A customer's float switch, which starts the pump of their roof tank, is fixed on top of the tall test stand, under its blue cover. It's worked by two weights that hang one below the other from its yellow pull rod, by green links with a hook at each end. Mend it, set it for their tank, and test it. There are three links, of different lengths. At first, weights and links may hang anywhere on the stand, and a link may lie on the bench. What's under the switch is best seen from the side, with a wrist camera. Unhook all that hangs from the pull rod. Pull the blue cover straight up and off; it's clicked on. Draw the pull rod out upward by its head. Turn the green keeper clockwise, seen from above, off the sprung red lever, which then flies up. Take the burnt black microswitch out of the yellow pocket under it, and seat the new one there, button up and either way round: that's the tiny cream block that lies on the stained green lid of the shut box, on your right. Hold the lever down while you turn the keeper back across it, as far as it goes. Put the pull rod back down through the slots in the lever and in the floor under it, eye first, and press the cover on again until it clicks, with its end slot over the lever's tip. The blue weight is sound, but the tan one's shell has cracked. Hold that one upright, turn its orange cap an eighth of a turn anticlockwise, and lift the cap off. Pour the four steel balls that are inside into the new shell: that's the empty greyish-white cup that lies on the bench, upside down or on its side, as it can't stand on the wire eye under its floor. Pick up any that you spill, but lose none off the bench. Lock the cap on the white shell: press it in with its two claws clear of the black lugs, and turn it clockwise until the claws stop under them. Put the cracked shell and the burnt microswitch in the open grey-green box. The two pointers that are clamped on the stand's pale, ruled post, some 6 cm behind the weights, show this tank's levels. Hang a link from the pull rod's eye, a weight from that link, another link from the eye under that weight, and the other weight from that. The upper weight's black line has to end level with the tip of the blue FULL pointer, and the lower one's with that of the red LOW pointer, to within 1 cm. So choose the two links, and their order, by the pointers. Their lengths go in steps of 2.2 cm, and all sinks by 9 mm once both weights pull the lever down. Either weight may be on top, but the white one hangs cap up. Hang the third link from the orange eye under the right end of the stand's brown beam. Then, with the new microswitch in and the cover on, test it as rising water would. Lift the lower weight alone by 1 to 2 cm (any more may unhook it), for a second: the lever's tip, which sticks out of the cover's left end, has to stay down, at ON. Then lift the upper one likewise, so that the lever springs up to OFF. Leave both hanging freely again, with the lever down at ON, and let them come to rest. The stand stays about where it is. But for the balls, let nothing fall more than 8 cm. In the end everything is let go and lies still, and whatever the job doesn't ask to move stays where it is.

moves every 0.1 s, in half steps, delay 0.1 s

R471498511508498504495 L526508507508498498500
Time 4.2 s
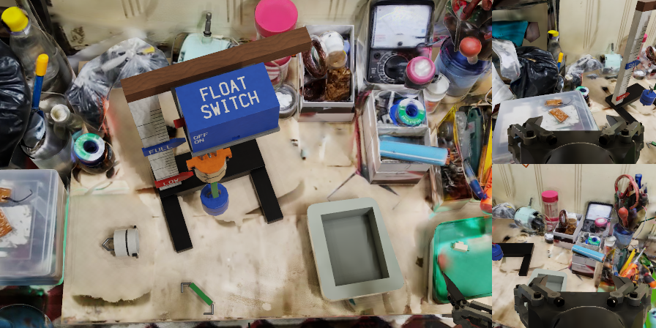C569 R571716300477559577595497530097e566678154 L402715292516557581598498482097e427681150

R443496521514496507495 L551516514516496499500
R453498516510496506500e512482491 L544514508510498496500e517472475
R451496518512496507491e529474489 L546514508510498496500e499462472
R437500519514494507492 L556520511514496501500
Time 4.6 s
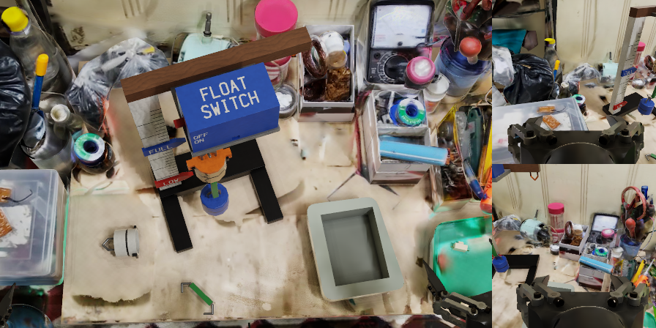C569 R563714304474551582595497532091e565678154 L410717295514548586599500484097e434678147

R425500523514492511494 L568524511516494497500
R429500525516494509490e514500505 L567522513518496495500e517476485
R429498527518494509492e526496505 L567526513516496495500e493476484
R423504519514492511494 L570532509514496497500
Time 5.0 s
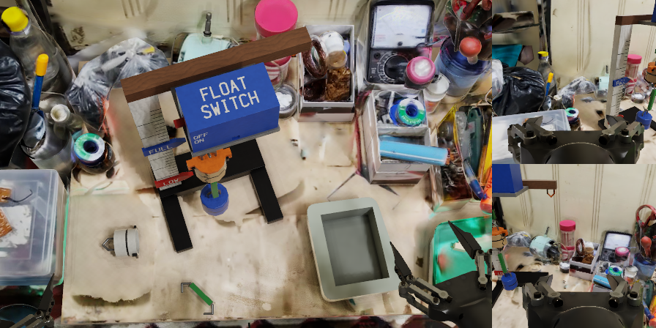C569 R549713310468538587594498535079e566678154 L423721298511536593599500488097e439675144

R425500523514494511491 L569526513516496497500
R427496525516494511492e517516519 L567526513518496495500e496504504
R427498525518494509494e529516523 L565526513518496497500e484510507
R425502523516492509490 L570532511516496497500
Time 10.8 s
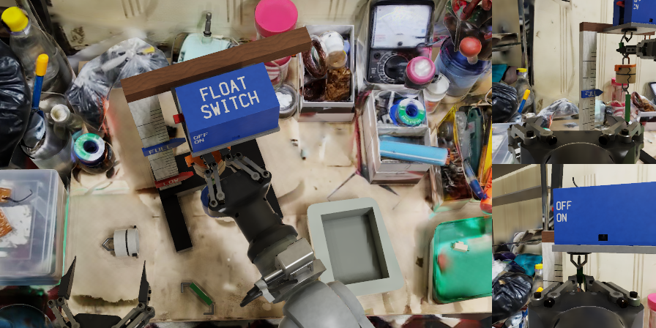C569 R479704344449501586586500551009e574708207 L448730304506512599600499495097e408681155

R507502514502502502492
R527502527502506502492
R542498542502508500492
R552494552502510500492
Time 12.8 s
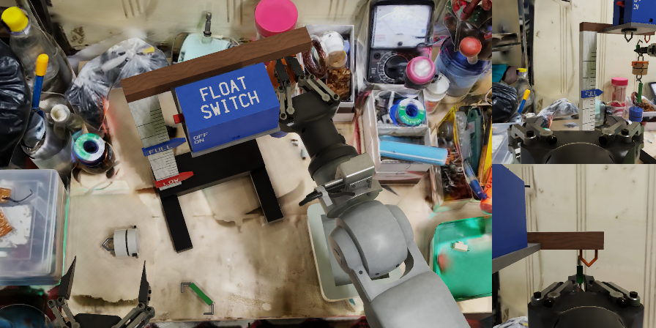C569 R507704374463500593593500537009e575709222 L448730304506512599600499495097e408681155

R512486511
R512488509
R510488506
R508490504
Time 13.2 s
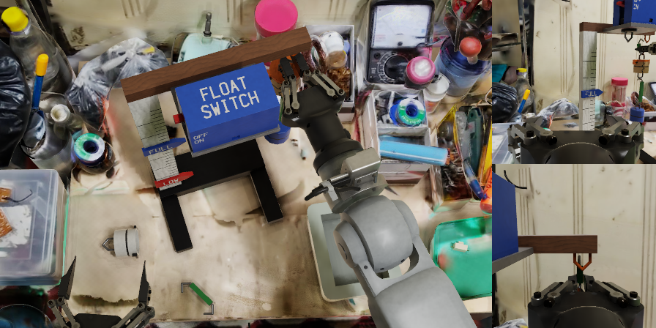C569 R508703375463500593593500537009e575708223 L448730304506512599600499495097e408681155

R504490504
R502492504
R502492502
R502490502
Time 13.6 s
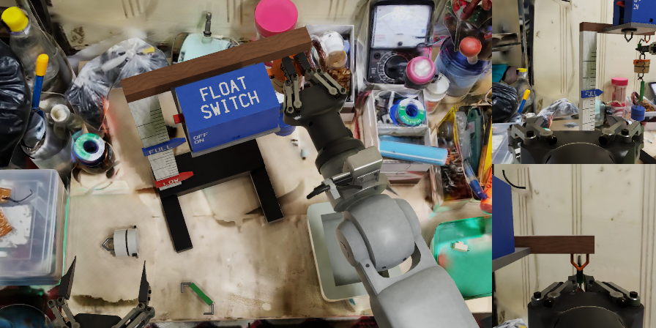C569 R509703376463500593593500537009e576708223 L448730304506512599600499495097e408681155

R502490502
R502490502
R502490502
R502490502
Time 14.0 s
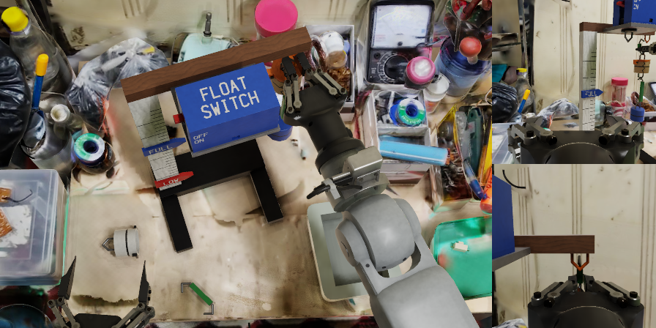C569 R509703376463500593593500537009e576708223 L448730304506512599600499495097e408681155

R500492500
R500494500
R500496500
hold
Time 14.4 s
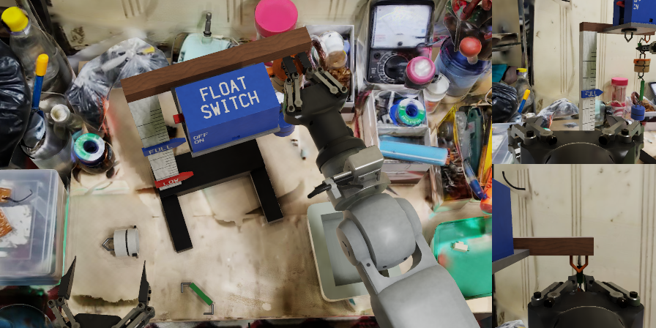C569 R509703376463500593593500537009e576708223 L448730304506512599600499495097e408681155

hold
hold
hold
hold
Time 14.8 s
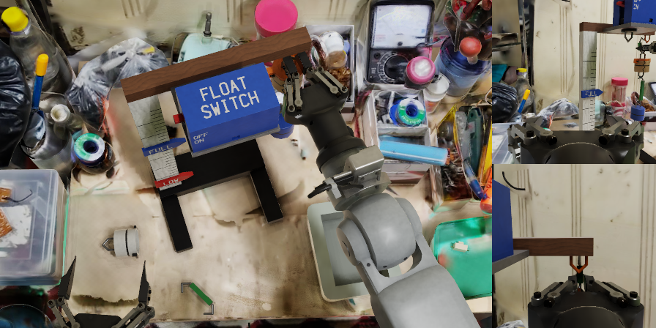C569 R509703376463500593593500537009e576708223 L448730304506512599600499495097e408681155

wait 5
R502498490
R505498482500500502492
R505502482
R507508486
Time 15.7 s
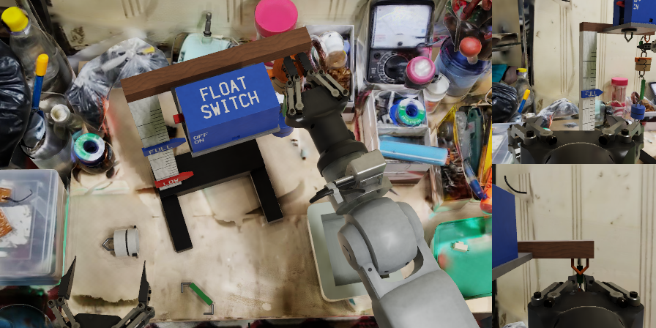C569 R509702374463499593593500537009e576708221 L448730304506512599600499495097e408681155

R506508490
R506512490
R504508492
R502504496510500502492
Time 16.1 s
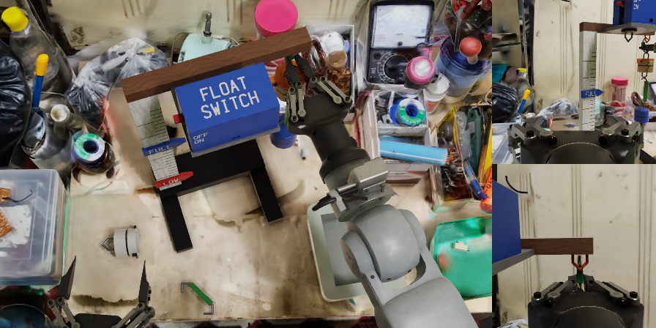C569 R510703372463499593593500537009e576708219 L448730304506512599600499495097e408681155

R502500500522500507492
R500512500524500509492
R496514500524500509492
R496520502510500504492
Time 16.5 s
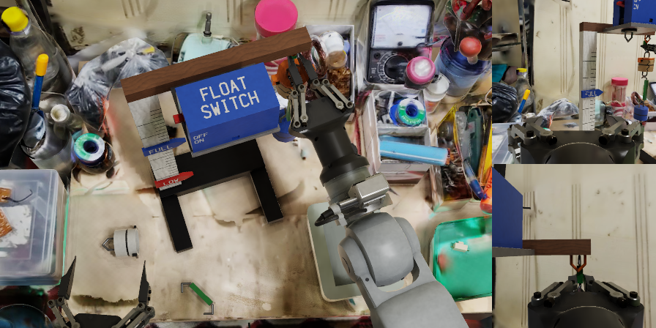C569 R511700372463479591593499537009e575709219 L448730304506512599600499495097e408681155

R496524502
R498512500
R496506500
R496504500
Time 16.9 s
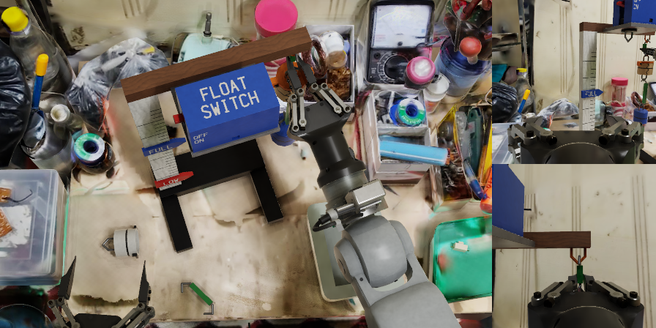C569 R511703372464479591593499537009e573709219 L448730304506512599600499495097e408681155

R496504500
R496504500
R498504500
R498504500
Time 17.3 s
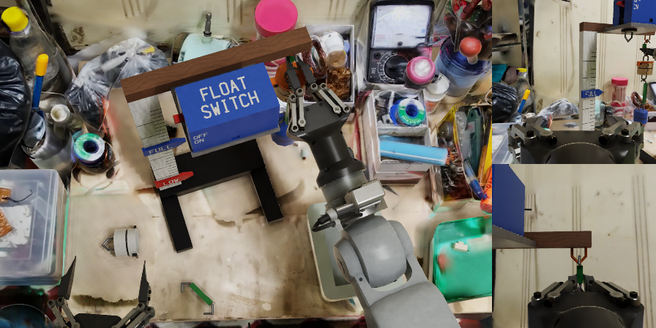C569 R510703372463479591593499537009e573709219 L448730304506512599600499495097e408681155

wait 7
R500498500
R500498500500500500521
R500498500502500500521
R502498500502500500517
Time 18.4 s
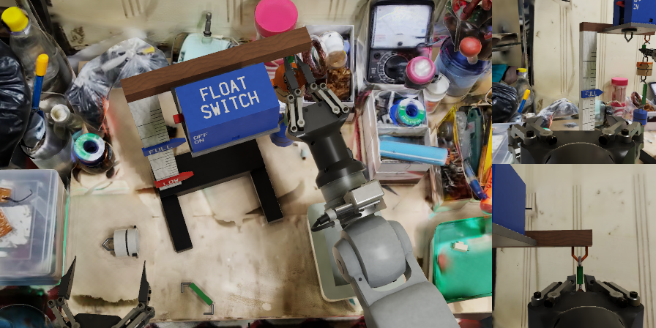C569 R510703372463479591593499537018e573709220 L448730304506512599600499495097e408681155

R502508498498500500505
R500508498
R500508498
R500508498
R500508498
R500508498
R500506498
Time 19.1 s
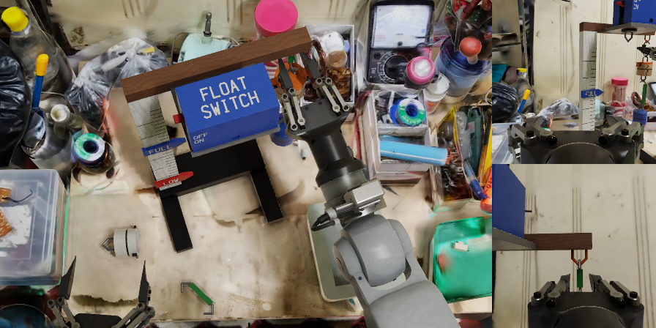C569 R510702372463478591593499537029e573709220 L448730304506512599600499495097e408681155

R500504498
R500502500
hold
R511508476 L510472510498510502491
R520512453 L517446523496522504491
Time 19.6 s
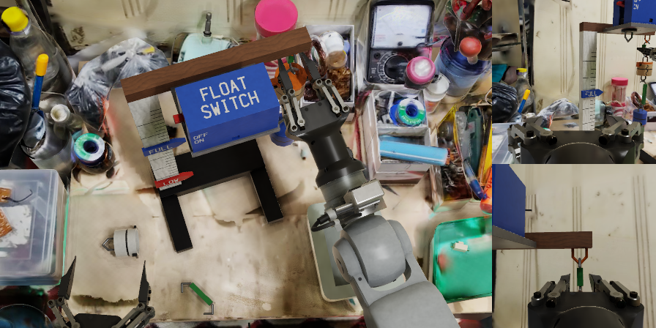C569 R510703370463478590593500538029e574709218 L449729304508514599600499492095e406680156

R520512461 L511444523498518504493
R513494475498494494506 L511444521498518504486
R509484478498486492506 L519438523496524504487
R511482476498484490500 L517426529498524504491
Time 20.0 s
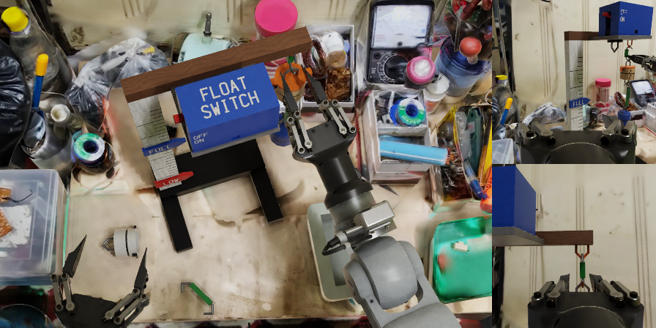C569 R512704363458481589591498542033e580706213 L452719308524518595597501476078e395677160

R509480482497482488508 L519426529498524504486e455494532
R505476484495478488508 L521426529498526504488e454496536
R507472488497478486505 L517426529498524504492
R505470488499478486509 L517426527498526506486
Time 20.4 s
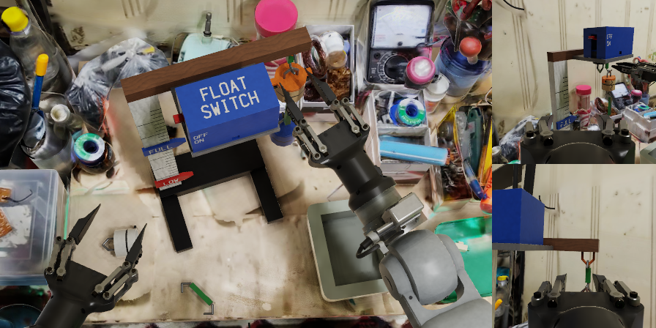C569 R512700359444489582583493556041e591700214 L456706314540523589591502459065e384676168

R505470488497476486508 L519426527498526506487
R504472490497478486506 L517428529498524506491
R506470492499478486509e537470524 L517430527498526506486
R503474488497476488508e535472526 L517428527498526506487
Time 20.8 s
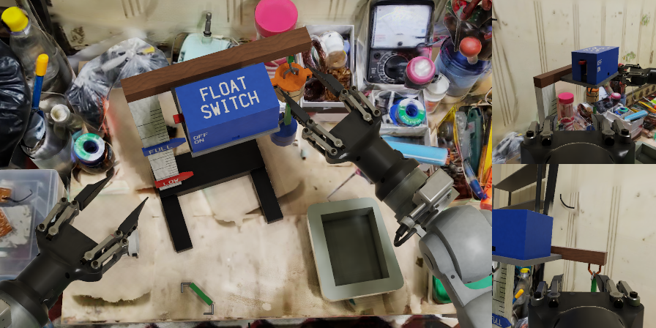C569 R511696356429497571570489570051e600693219 L460693319556528578581502442049e374675182

R506472492497480488505 L515432529498524506492e454492588
R507470488497476484508 L513432527496528506489
R503466484495470484507 L509434528494532506491
R508476494497482488505 L499452526498520506494e446438580
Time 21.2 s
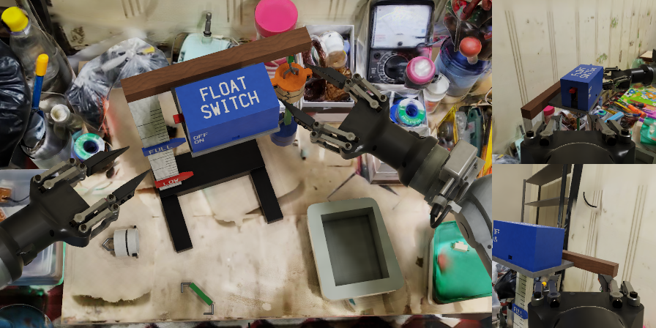C569 R510690352417506555554486583061e607687226 L464678323570533563566502425033e364670200

R506480492497480486509 L489470518496522506500e445412564
R499476480493470484508 L490476506492532506500
R507462488495468482513 L473472517494534508500
R505470486493468482509 L473478515492536508500e483452573
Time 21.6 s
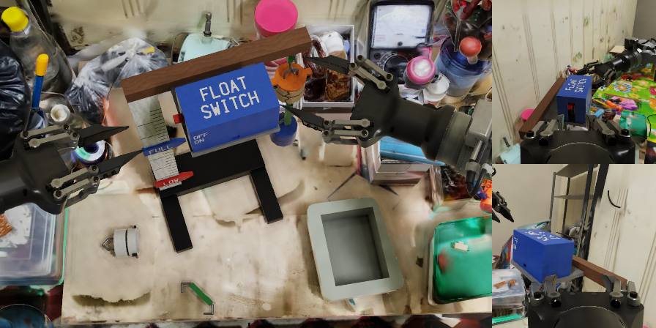C569 R510684348409517538535485592072e611680237 L463672324581538544548500412033e355657215

R501474488493468482510 L479488515496518506500e488462544
R497476488493468482506 L485498513
R490478492493468482507
R484480493493466482500
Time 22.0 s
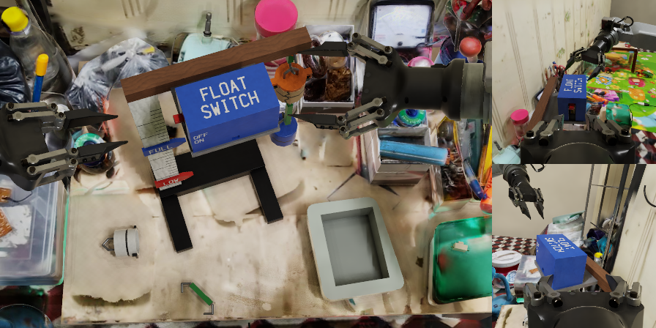C569 R509679345406531513509487599082e611673253 L460671326583541537541500409033e353651222

R478484495491466482500 Le494478500
R476486497491468484500 Le492472500
R470490497491466484500e464448592
R464494494491466484500e482398591
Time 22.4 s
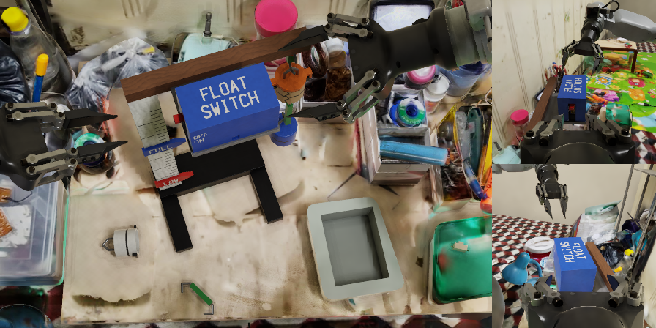C569 R504675342411543487483493598084e605665270 L460671326583541537541500409033e352649222

R456510490495476486500
R460536488495486486500
R459530484494488492500 Le496482500
R476508493498494498500e495472518 Le494480500
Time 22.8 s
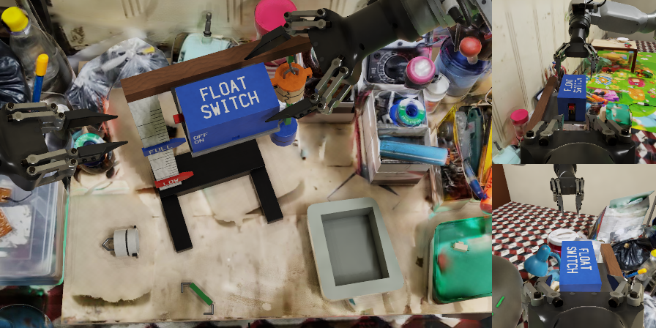C569 R495678340417549474469498595084e601655281 L460670326584541537541500409033e352648222

R484508495e506472506
R490520496
R484516491
R484510493
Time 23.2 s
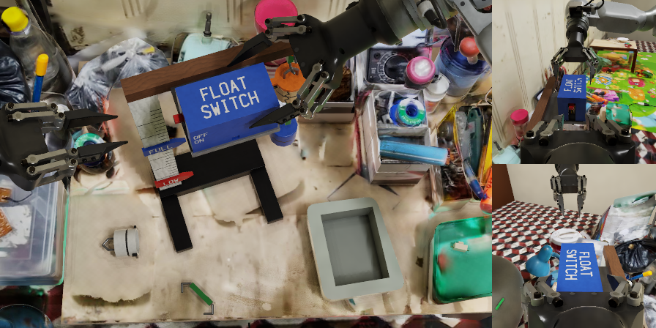C569 R492679339417549473469498595084e601652283 L460671326583541537541500409033e352646222

R486510493e504478504
R488510495e508472504 Le496486500
R496512498 Le496484500
R496510496
